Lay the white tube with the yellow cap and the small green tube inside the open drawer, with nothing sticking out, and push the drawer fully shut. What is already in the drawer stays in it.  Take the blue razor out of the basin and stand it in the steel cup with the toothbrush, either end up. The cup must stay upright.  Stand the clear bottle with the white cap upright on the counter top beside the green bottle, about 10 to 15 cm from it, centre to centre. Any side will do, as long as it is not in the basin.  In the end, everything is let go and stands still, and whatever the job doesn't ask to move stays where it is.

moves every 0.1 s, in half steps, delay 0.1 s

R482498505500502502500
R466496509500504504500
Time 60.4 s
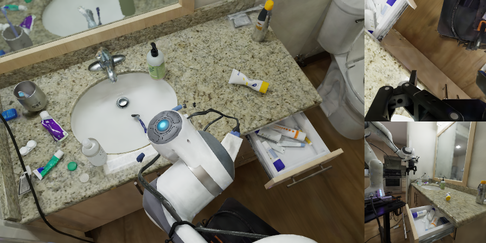C565 R516700302529596504457517411087e552598200

R419490521502510510500
R375486531503514516500
R342482542505518518500
R324482549503520520500
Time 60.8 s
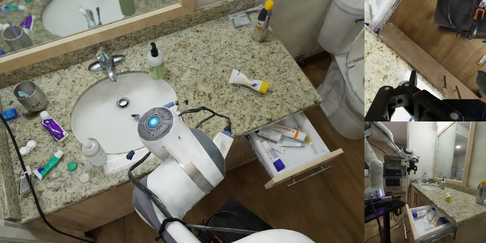C565 R503698305523597505452516414087e548597204

R316482555503522520500
R316484557503524520500
R316484559503524520500
R314484557501524520500
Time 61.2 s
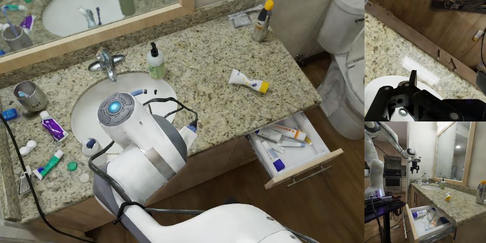C565 R477695311513599506442512419087e538595215

R314482557501524522500
R312482557503524522500
R312482559503524522500
R312484557503524520500
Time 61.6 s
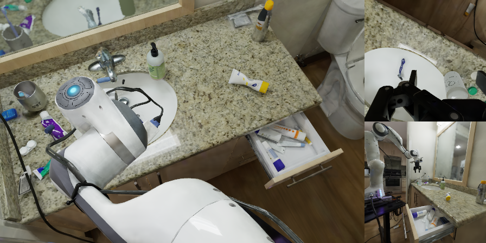C565 R450692318502600508433507426087e526596224

R332486553501522518500
R352490548501518516500
R391494536500514512500
R425496529500510510500
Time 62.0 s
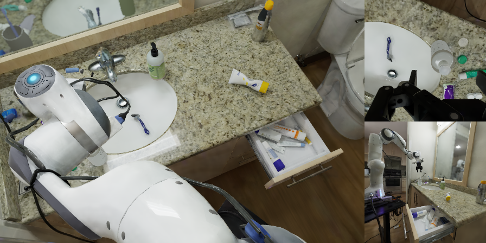C565 R429690324495599509426502432087e515599232

R455496518498508506500
R472496511498506504500
R482496505
R486498501
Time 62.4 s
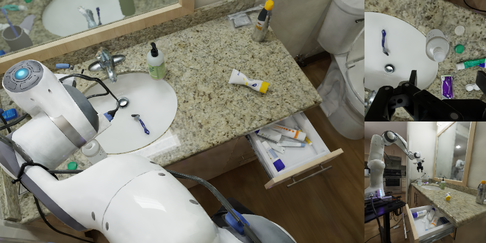C565 R425690326493599510425502434087e512601234

R488498498
R488500498
R490500498
R494500498
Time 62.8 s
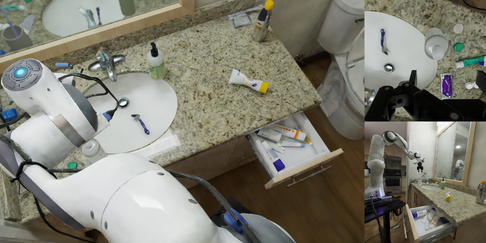C565 R424689326492599510424501435087e511601235

hold
hold
hold
R504500498
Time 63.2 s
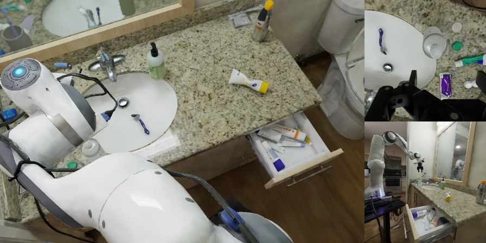C565 R423689326492599509424500435087e511601235

hold
hold
hold
hold
R506526502502500502468
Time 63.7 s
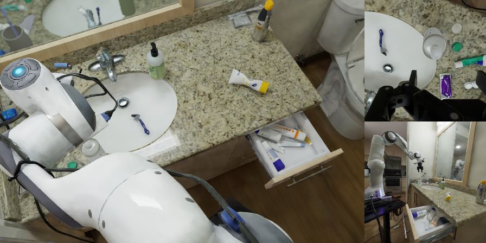C565 R423690326493599509424500435087e511601235

R510554502504500504468
R510582504504500506471
R510600506506500506481
R506598508506498506490
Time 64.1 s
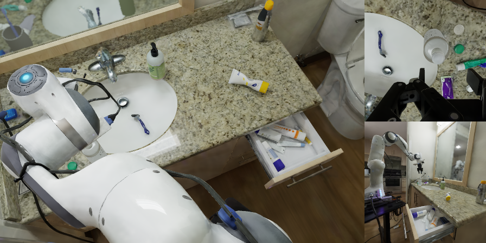C565 R424698326492599509423500436056e509602236

R502588508506498506500
R500568508504498506500
R500552508504496504500
R500530506504496504500
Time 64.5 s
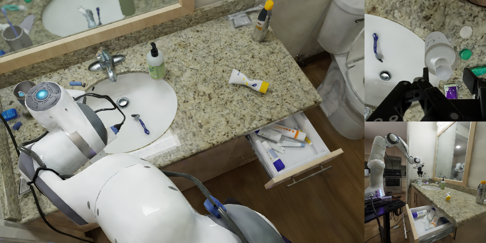C565 R424710327492599510423500436055e507603238

R500516506504496504500
R502506504504496504460
R502504504504496506460
R502502504504496506460
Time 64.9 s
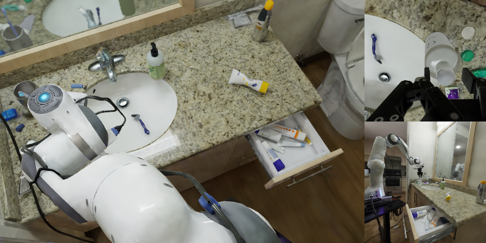C565 R424711327492599510423500436043e506604239

R502504504504496504460
R506504500502496504466
R506502498502498502474
R506502496502498502474
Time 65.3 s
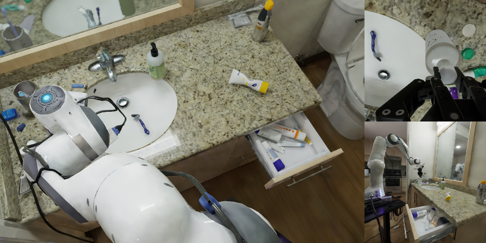C565 R423711328490599511424500435026e506604239

R506502496500498500474
R508470496
R510436498
R533412523500504498490
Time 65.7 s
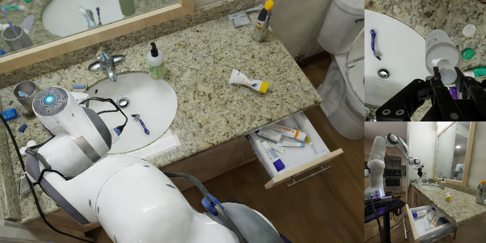C565 R424711328489599512424500435026e508603238

R556392548
R589408587500508498490
R613434618500512498490
R623460633498514498490
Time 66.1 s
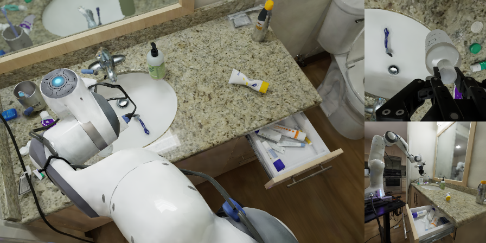C565 R436700338489599513422500437026e512602238

R624476639496514498490
R616482642496514498490
R608484646496512498490
R604486650498512498490
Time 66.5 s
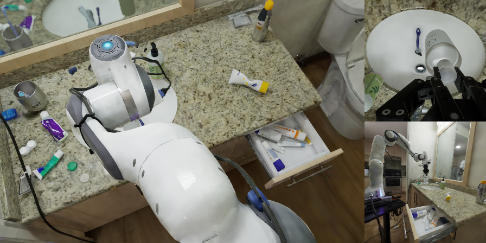C565 R458699357490599514417500444026e515603244

R604486652498512498490
R604486654498512498490
R604486654496512498490
R604486656496512498490
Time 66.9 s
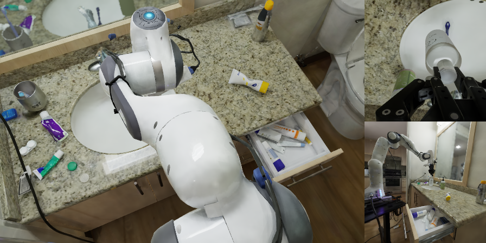C565 R478699378491599515413499450026e515609255

R604486660498512496490
R596490652498510496490
R588496645498510496490
R561522618498508498490
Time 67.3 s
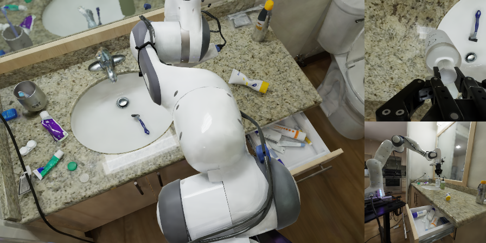C565 R498699398492599515410500456026e516619268

R540544595
R510556562
R491556538
R481542523
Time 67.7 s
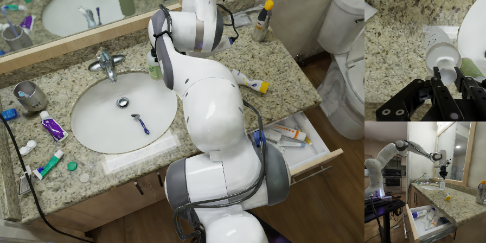C565 R506709407493599514409500459026e518629278

R479526519
R481508517
R483510515
R484508513
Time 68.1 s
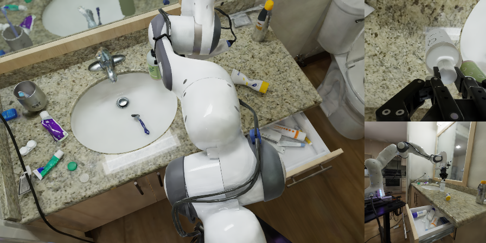C565 R505711408493599514409500458026e517631280

R484508513
R484508513
R484508513
R484508513
R486508511
R490508506
R496508502
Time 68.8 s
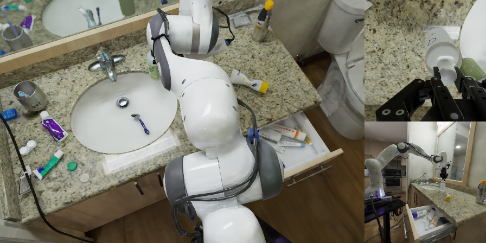C565 R503711410493599515410500457026e517633280

R498508498
R500508496
R500508494
R500508494
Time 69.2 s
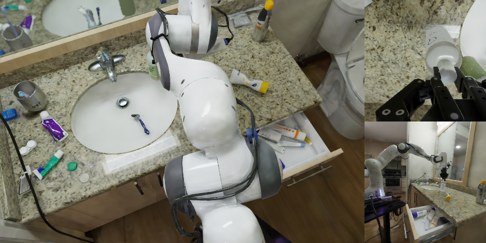C565 R503711410493599515410501457026e517633281

R502508494
R502508494496502500538
R502508494496502500538
R502508492496502500538
R504502494498502500529
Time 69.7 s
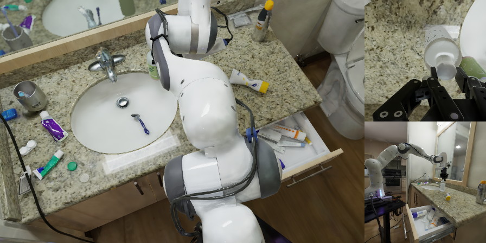C565 R502713410493599514410500457043e517634281

R504490496498502500521
R504484496500502500512
R504456496
R504434492
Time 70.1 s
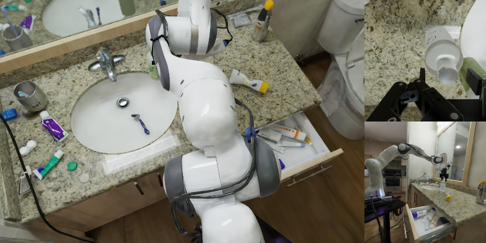C565 R502712411493599515409500458064e517634281

R535428483496492498500
R569430475496482496500
R617472469496468494500
R651510464494456492500
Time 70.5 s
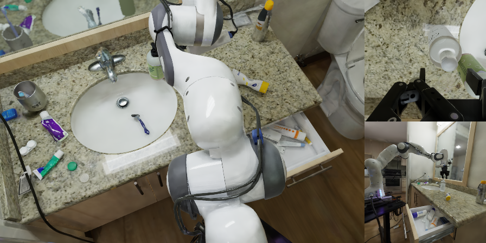C565 R509703411492599515412500452064e521632281

R667544459492450492500
R666560455492446492500
R658564456492444492500
R653562460494444492500
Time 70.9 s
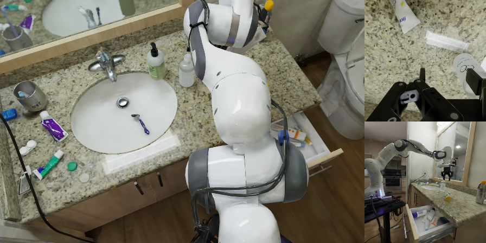C565 R536710407492599510426501433064e530632281

R651562468496444492500
R651566474496444492500
R631560479496450492500
R610552486498458490500
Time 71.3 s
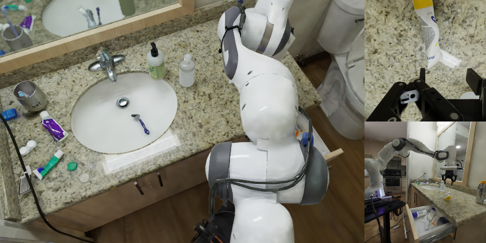C565 R560719403491599506445500417064e539634283

R564532494498470492500
R528514501498480492500
R506504504500486492500
R500500500498490492500
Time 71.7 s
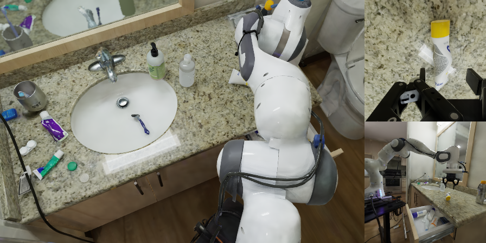C565 R567722403491599506453501412064e543636284

R504500498498492492500
R506502496498494492500
R506502496498494494500
R502502496
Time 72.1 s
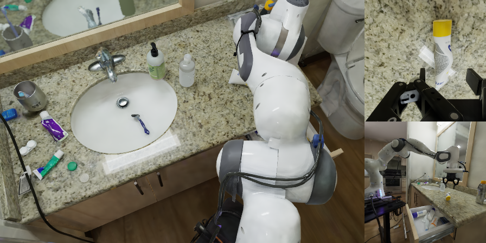C565 R568722403494600505456502410064e543637284

hold
hold
hold
hold
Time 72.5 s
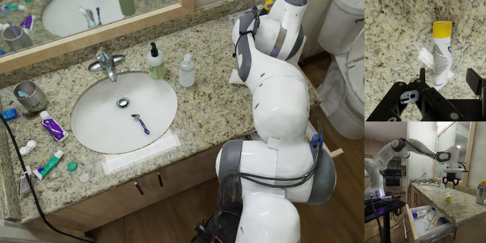C565 R567722402494600504457502410064e543637284

hold
R502526500
R502552500498496500500
R502582500
R502600504498494502500
R500596510
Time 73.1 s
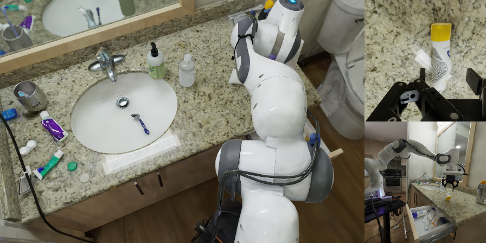C565 R567731401494600501459498409064e543640286

R501586514
R501564516506500502500
R501548518506500502500
R501526518508500502460
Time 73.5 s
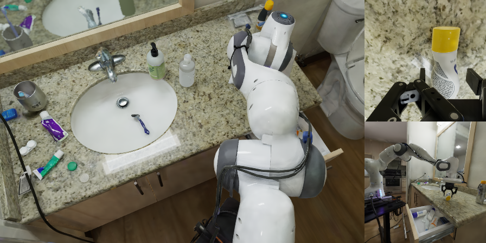C565 R567744400495600499460497408064e543645288

R501510518508502504460
R501500516508502504460
R501498514506502504460
R501498514506502504460
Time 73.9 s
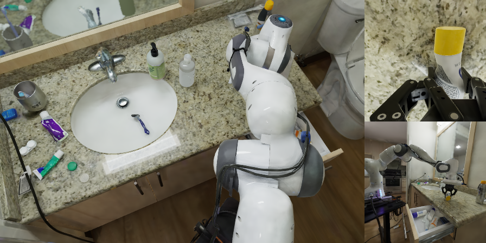C565 R567745401495600500460498408035e543646289

R500500512506502504464
R502500512506502504465
R500500508504502502465
R498472502
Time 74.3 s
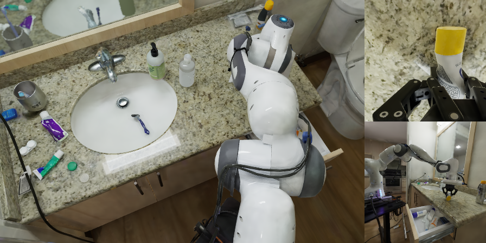C565 R568745402494600502460499408034e544646289

R496444498
R509412478500518500490
R522388453498534498490
R547392412496564494490
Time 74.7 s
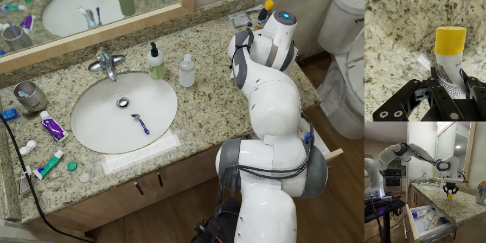C565 R569737405495600506455503411034e544642287

R563408377494588490490
R568434357492604488490
R566456351493610486490
R562478351495612484490
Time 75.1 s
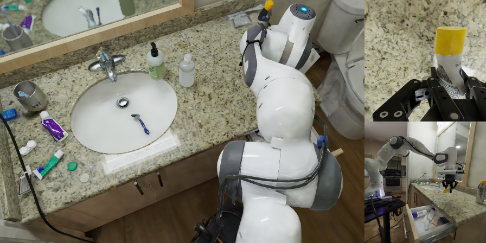C565 R582725392502600505420505440034e542630280

R560492354495614484490
R556506358497614482490
R555514364497614482490
R553524368499614482490
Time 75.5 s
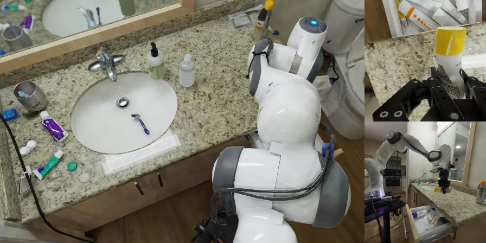C565 R592726376511599499401511493034e538622274

R551532374499614482490
R549544378499612482490
R549552382499612482490
R550566386499612482490
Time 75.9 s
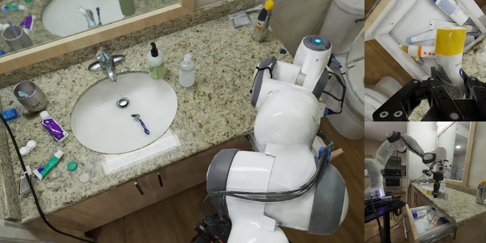C565 R601734360516598490414518548034e535620273

R550578392499614480490
R542578408499602482490
R535574425499588484490
R520546451500560488490
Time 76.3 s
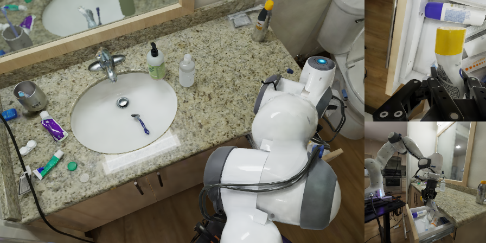C565 R608746346516597481450525583034e534623275

R509522472500536492490
R499502486502518496490
R496490492502512498490
R496486494502508498490
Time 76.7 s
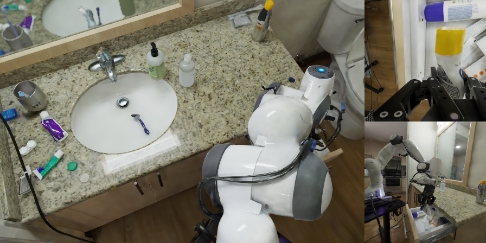C565 R610750343516596478461526588034e534626278

R496488492502508498490
R494490490
R494496490
R494498490
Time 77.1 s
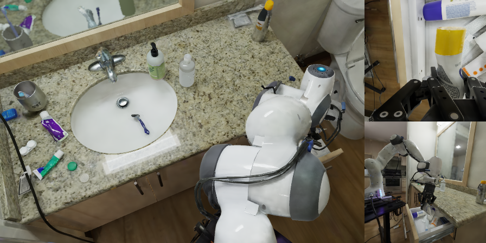C565 R610749343517596479464526590034e533626277

R496498492
R496496496
R496496498
R496496500
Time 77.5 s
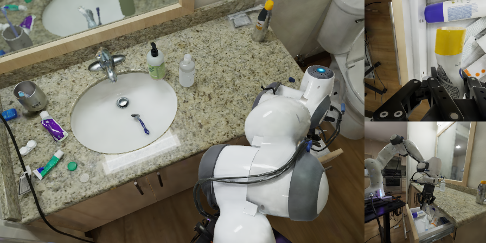C565 R610749342517596478465526590034e532625277

R498496500
hold
hold
hold
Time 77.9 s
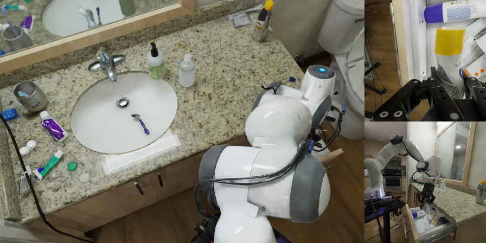C565 R610748342516596479465526590034e532625277

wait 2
R506526496
R512552490
R518578487
R528598487
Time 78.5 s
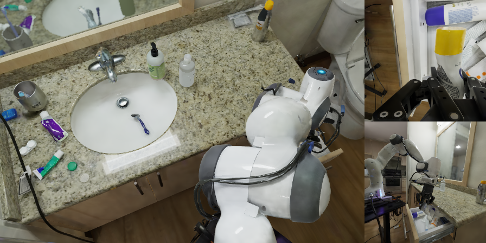C565 R609752340515596478465526590034e533626278

R534602489
R534602489
R530586495
R526572497
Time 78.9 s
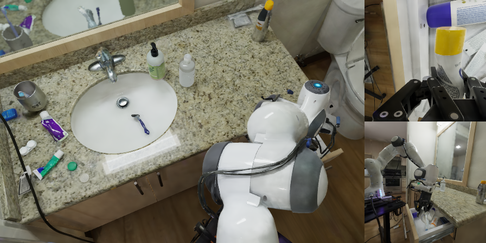C565 R612765337515596478466526590034e535631281

R522560503
R520552505
R518540507
R518530509
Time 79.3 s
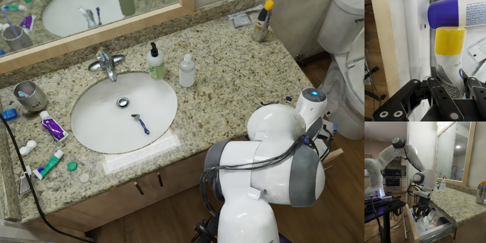C565 R612771335516596478466527590034e536635283

R517522513
R517518513
R515516513
R514516511
